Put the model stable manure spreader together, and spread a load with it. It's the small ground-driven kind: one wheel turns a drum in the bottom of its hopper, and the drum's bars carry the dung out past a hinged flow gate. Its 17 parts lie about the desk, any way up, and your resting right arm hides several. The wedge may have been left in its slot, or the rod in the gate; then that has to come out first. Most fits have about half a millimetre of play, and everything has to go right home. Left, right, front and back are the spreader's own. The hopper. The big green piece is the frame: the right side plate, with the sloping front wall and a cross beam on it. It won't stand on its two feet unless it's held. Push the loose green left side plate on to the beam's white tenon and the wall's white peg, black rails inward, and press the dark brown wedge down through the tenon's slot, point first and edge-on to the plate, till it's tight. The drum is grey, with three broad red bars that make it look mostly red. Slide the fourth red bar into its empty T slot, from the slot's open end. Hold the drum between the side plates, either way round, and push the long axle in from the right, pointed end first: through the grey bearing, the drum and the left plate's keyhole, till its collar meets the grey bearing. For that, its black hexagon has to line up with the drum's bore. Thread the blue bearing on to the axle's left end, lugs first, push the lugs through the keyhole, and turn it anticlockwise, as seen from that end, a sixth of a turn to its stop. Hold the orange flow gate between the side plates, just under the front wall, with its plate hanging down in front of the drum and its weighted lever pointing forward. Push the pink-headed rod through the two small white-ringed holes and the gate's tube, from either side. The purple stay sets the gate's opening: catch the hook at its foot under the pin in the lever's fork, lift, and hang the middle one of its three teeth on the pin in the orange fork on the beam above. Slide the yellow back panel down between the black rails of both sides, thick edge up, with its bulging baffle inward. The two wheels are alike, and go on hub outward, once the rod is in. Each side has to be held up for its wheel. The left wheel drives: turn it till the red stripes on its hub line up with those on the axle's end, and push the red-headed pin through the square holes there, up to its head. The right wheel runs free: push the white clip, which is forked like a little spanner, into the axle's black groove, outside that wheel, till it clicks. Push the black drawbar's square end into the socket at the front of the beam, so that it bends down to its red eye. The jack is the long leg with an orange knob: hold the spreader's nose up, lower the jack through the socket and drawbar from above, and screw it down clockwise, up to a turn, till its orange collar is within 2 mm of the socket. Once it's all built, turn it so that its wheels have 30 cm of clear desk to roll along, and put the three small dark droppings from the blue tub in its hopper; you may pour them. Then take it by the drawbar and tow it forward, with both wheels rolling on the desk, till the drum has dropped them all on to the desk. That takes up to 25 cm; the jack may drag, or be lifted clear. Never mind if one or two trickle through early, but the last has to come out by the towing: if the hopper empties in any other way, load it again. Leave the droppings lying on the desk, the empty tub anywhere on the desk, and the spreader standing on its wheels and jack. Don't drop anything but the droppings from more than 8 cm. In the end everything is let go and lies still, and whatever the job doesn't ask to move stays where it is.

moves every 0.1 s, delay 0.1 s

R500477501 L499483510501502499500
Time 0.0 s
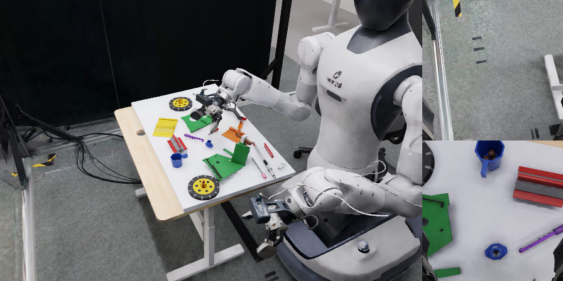C539 R491712529437560450438500579127e601706563 L526702386423561480474499597126e646692416

R500455501 L499467519501504499500
R495452512502500503500e475491527 L495468529501507501500
R495463522503500503500e480488539 L495484535502508500500
R497474526505500501500 L497494537503508498500
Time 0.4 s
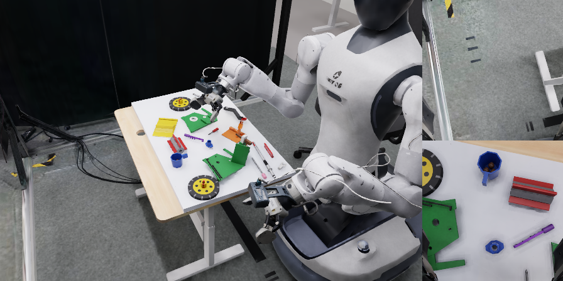C539 R490698531437560450438500578127e594704568 L526694394423562486480498598126e644691416

R497481530506501501500 L497494537502508498500
R495484534505501501500e493484537 L496494537502508499500e496498496
R495487536505501501500e497480544 L496495538503509499500e496497495
R497495525505501501500 L499498521501505499500
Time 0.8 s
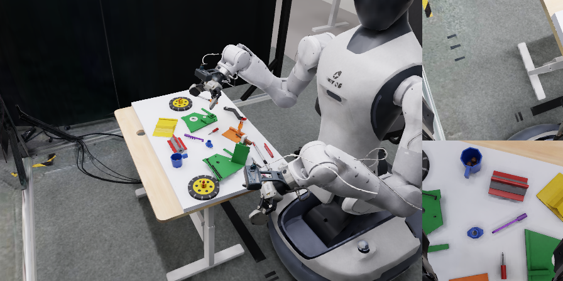C539 R489690543436562454438494578127e590699581 L525692410424565497491494599126e641691416

R497495523504500500500 L498497521501505499500
R497492530505500500500e501481530 L498497530502507498500
R495489539506501501500e503476537 L497495538502508499500e492496495
R498495524504501501500 L498496523501505500500e497495489
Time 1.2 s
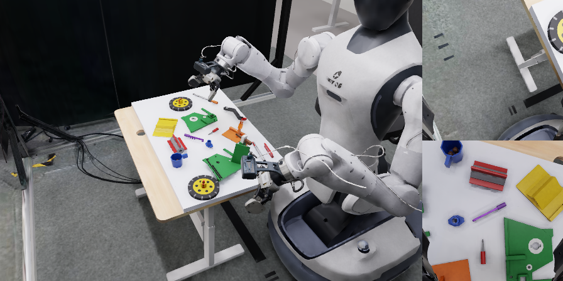C539 R488687554436564458438489578127e590692592 L524691420426567506499491600126e639691416

R498495523504501500500 L498497522500505499500
R497492530505500500500e504480525 L498497529501507498500
R495489538505501501500e506474530 L497496538503509498500
R498496525504501500500 L498497522502505499500e494494490
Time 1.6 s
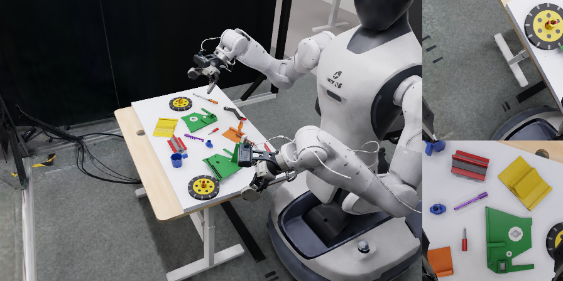C539 R487683565435566462438483577127e591686601 L524690432428568513508489599126e637689415

R498495523504501500500 L498498522501505499500e494492487
R497491529505500501500e505481517 L498498527500507499500
R496489537505500501500e506477521 L498497537502508498500
R498495524504500500500 L498498523502505499500
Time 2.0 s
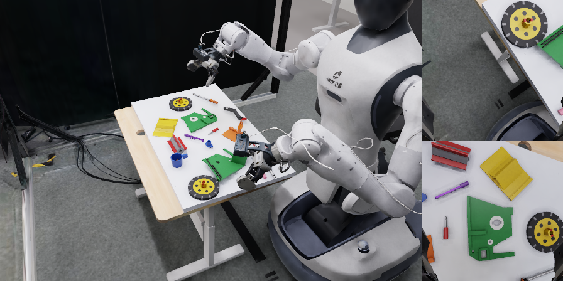C539 R486680576434567466439478576127e593679607 L523689442431569521516486598126e633687413

R497494524504501500500 L498498523502505499500e491491490
R497491530505500501500e504482513 L498498529502506498500e488489488
R496489537505501501500e506478515 L498497534501508498500
R498495523503501500500 L498498521501505499500
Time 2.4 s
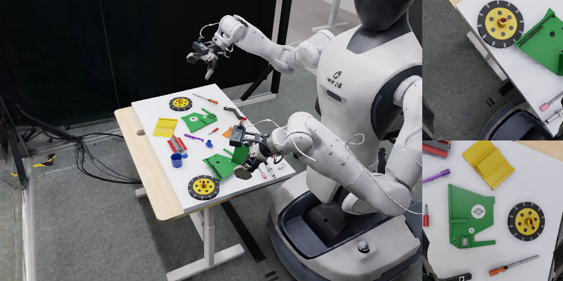C539 R485677587434569470439473574127e594673612 L523688454434570529524483595126e629685411

R499499508 L498498523501505499500
L498498531502507498500e485489495
Re506488508 L498496538502509498500e482487494
Re507486509 L497498532501508499500
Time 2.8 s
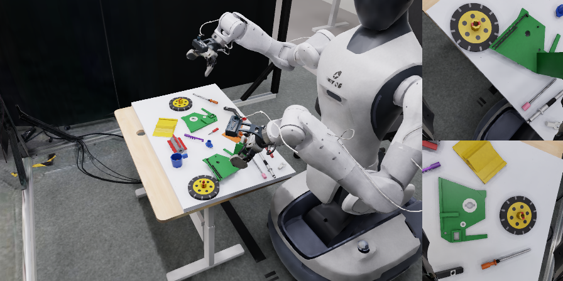C539 R485676591433569472439472574127e595670614 L522687466439570537532479592126e623682413

R501501502 L497497536502508499500
L498497534502507498500e482490503
L499498522501505498500e487488495
L498499514500504499500
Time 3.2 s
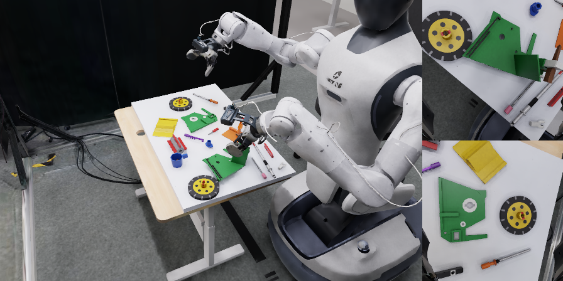C539 R485676591434569472439472574127e596667616 L522686479445570546541475588126e617679414

Re503493504 L498500515501504499500
Re504492504 L499499517501504500500
L499499514e491491496
L499499512501502499500e491489493
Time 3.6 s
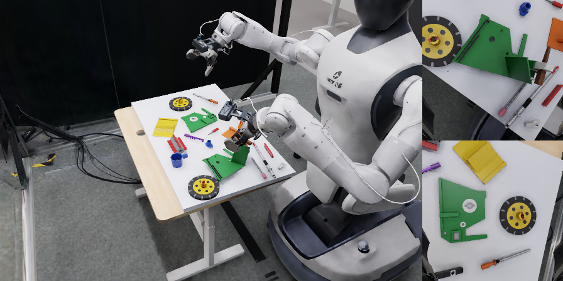C539 R485676591434569472439472574127e597665617 L522685485448570549545474585126e614677415

L499500507
L499500506500502500500
L499499507
L499500507500502500500e494492496
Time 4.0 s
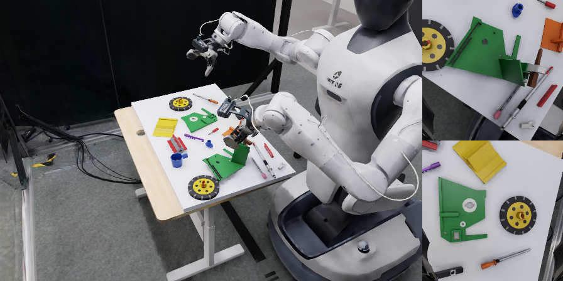C539 R485676591434569472439472574127e597665617 L521685488450570551547473584126e611674414

L499500508e493491495
L499501503
hold
hold
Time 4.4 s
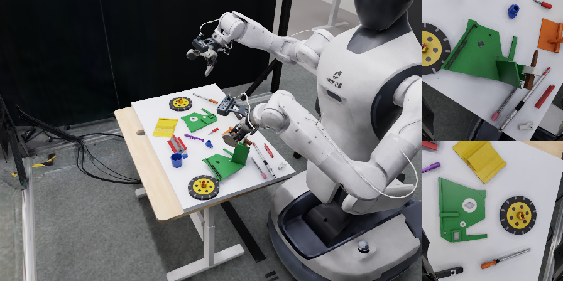C539 R485676591434569472439472574127e597665617 L521685491451570552549473583126e610673412

hold
hold
L502503496500501507483
L505506493500503515483
L509511491499504517463
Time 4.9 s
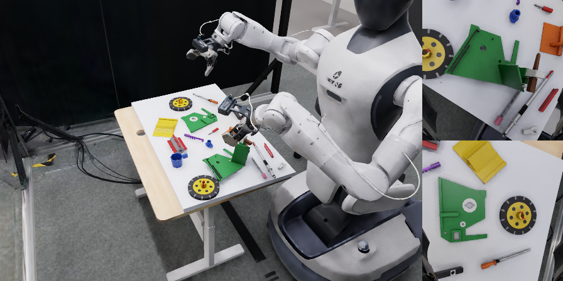C539 R485676591434569472439472574127e597665617 L521685490445566552551477583116e613674411

L510511493499503517471
L510510493499503517482
L511511493500504517500
L510511491500504517471
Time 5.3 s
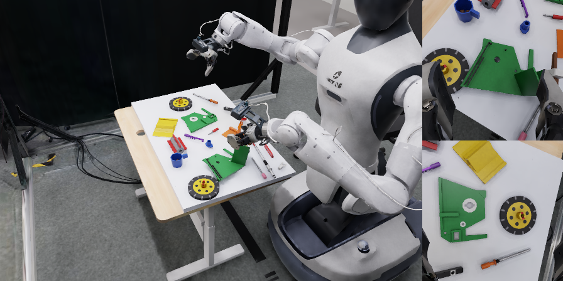C539 R485676591434569472439472574127e597665617 L523687486432549555559493580083e626679404

L511512491499503517471
L510512492499503517481
L511513493499504517500
L510513491499504516470
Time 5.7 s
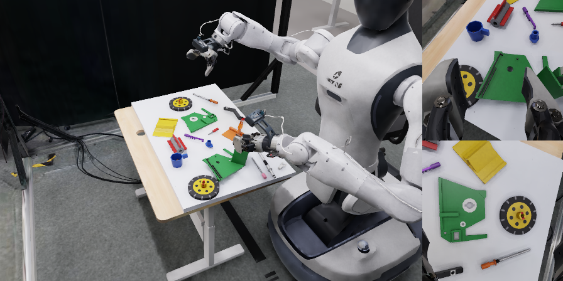C539 R485676591434569472439472574127e597665617 L527690483424529558563510577055e638681400

L509514491499503516471
L508513490499503517481
L509515490499503516500
L508515490499503516489
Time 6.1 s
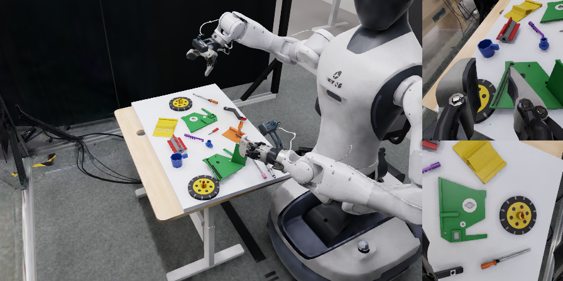C539 R485676591434569472439472574127e597665617 L530692480422508562562528574026e645681398

L508514491499503517490
L507514490499503517494
L507513490500503516500
R505503486503497500486e503495503 L504510494500501508500e501506508
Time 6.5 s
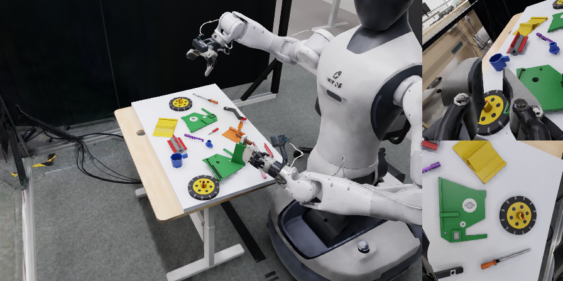C539 R485676591434569472439472574127e597665617 L534696476426487566556544571016e647682398

R510506472506494499486e503494503 L500507498e503504505
R514508465508491499491
R510506476505494499500
R510507477505494499500
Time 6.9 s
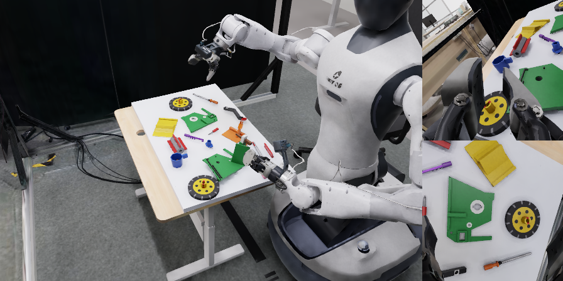C539 R488677581436571472434467567113e597663618 L534698475427484566554546570016e647683400

R512509471508492499500
R515510465509491498500
R511507476506494499500
R512507478506493499478
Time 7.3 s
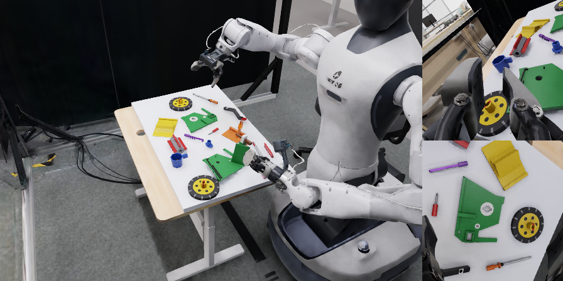C539 R492680570440575473427462557113e596661618 L534698475427484566554546570016e647683400

R515510472508491498478e494486504
R517511467509489498487e490482504
R511507481506493499500
R511507481506494500500
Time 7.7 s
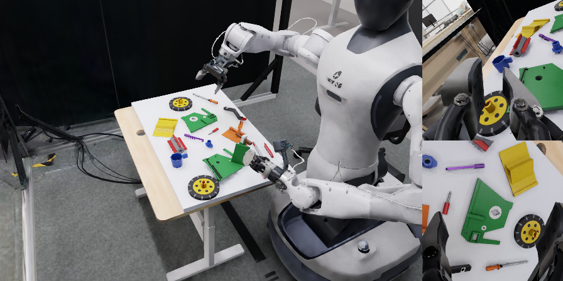C539 R498683560444579473421459545092e593656619 L534698475427484566554546570016e647683400

R515509474509491499500
R517511471509489498500
R517511473510489499476
R519512472511489499476
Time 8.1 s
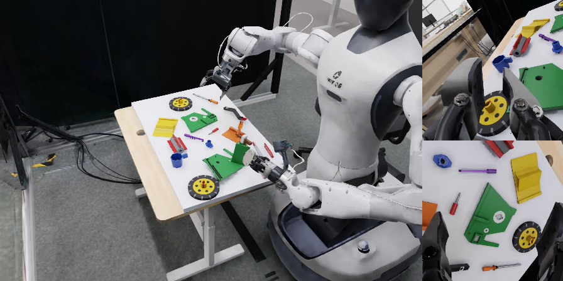C539 R502686550448582476416455530088e588652619 L534698475427484566554546570016e647683400

R517510476509490498485
R517511478510490498500
R520512475511488498500
R517510479509490499500
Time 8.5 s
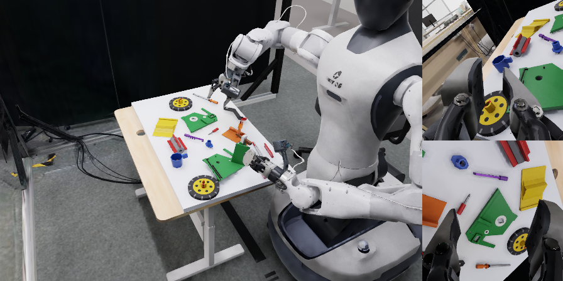C539 R509689540453586480412454511068e579644618 L534698475427484566554546570016e647683400

R517510480509490499500
R520512477512488499500
R516510482509490498500
R516511483509490498476
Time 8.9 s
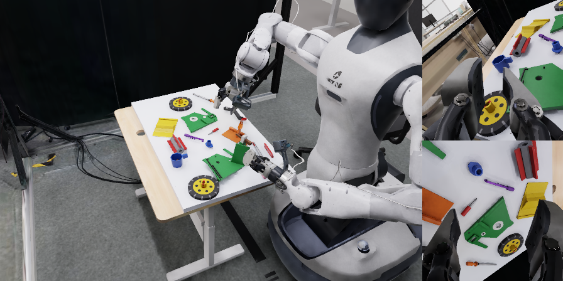C539 R516693531457589485411455492068e568635613 L534698475427484566554546570016e647683400

R519512479512488499476
R516510485509491499486
R516510486509490499500
R520512483512487498500
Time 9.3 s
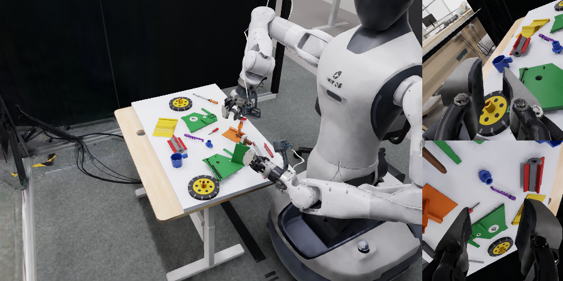C539 R522697522460591491413459472045e557626602 L534698475427484566554546570016e647683400

R524514482514485498491
R522513484513486499491e476467455
R513508491508491499495e487471468
R509506497508492500500
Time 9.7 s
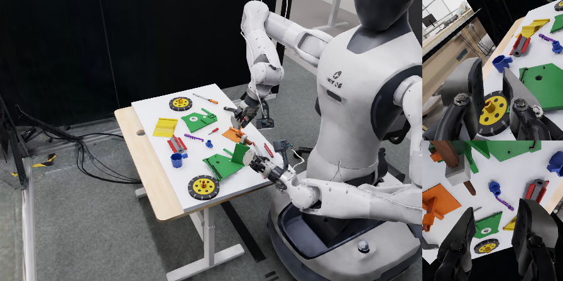C539 R530702516464593498419468452037e548618590 L534698475427484566554546570016e647683400

R511507497509491500500
R514508496509491499500
R508505498505495500500e497481477
R506504500504495500500e500478480
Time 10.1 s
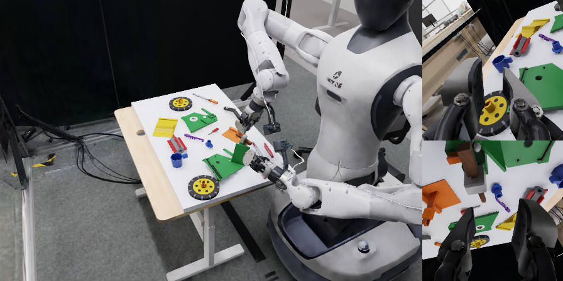C539 R535704514465594504424474440037e545612580 L534698475427484566554546570016e647683400

R505503503506495500500
R506503502505496500500
R505503501504496500500
R506503501504496500500e502487484
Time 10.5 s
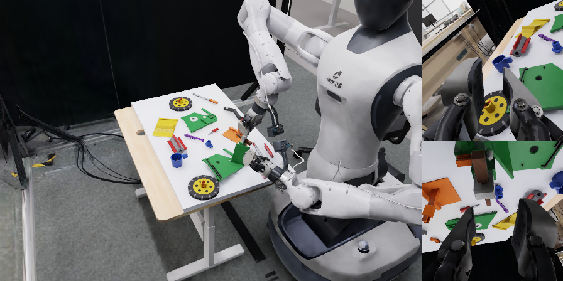C539 R537706514465593508428478434037e544606573 L534698475427484566554546570016e647683400

R506503501504496500500e503484482
R504502503504496501500
R502502502502498500500
R501501502
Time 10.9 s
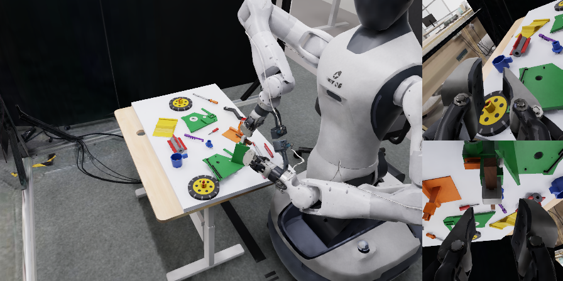C539 R540707514465593510432482429037e545603568 L534698475427484566554546570016e647683400

hold
hold
R497508502
R494514502
R494516503
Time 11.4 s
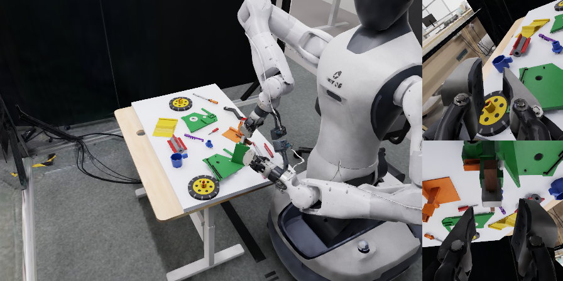C539 R539709514464593510432482429037e544603568 L534698475427484566554546570016e647683400

R495513503501500499500
R498508502e499499495
R498507501e500498494
R497506501
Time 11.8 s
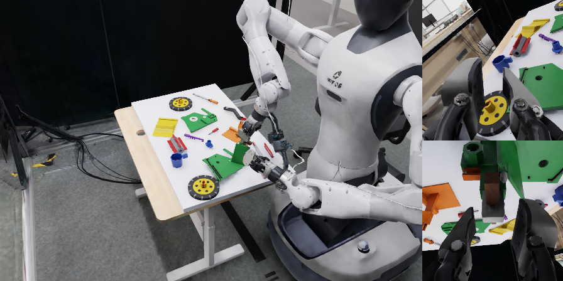C539 R537713515466593510432483429037e543605566 L534698475427484566554546570016e647683400

R497506502
R498507502
R497507502
R497507502
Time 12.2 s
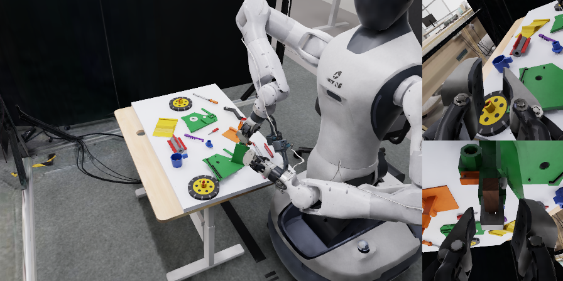C539 R536716515465593510432483429037e542606565 L534698475427484566554546570016e647683400

R499504501500500500464
R500502501500500500464
R500501500500500500477
R500501500500500500477
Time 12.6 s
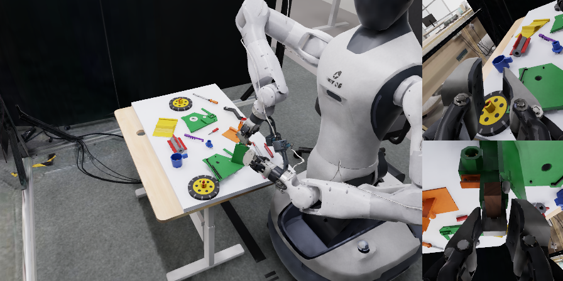C539 R536717515465593510432483429024e542606566 L534698475427484566554546570016e647683400

R500501501500500500477
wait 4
R499486500
R499472500
R489469494493503498490
R481475489487505496490
R476481489486507495490
